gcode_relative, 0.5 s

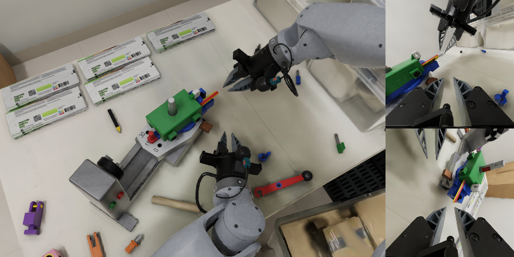R 490 -276 125, 28 61 -74, 50 56 66, 16. L 385 -215 85, 83 -44 -33, -53 -80 -28, 18. Camera 117 23 809, 41 -21 -89, -47 -89 0

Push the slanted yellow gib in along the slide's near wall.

T1 G91 G1 X0.9 Y-5.0 Z-1.4 A-7.8 B-5.1 C17.2 S0.2
T2 G91 G1 X0.0 Y0.0 Z0.0 A0.0 B0.0 C0.0 S18.7
